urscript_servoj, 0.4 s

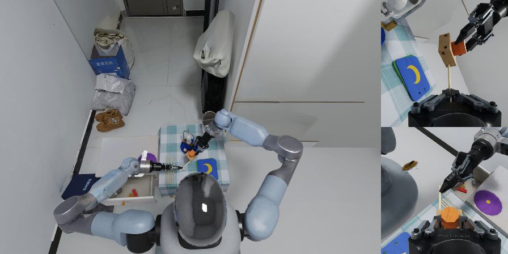R joints 28 52 -69 83 39 12 -69, 429 4 228, -32 60 -73, 73 64 21, 32. L joints 22 -22 36 -101 -98 38 37, 360 71 187, 2 -95 -32, -41 -30 86, 3. Camera -81 20 1327, 54 -1 -84, -5 -100 -2
servoj([0.4942, 0.9116, -1.1975, 1.4426, 0.6760, 0.2169, -1.2056]) # right
rq_move(176) # right
servoj([0.3846, -0.3804, 0.6289, -1.7698, -1.7082, 0.6583, 0.6512]) # left
rq_move(247) # left

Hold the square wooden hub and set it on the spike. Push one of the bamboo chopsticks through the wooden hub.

rq_move(255) # right
servoj([0.2815, -0.3970, 0.7378, -1.7568, -1.7441, 0.6337, 0.6382]) # left
rq_move(255) # left
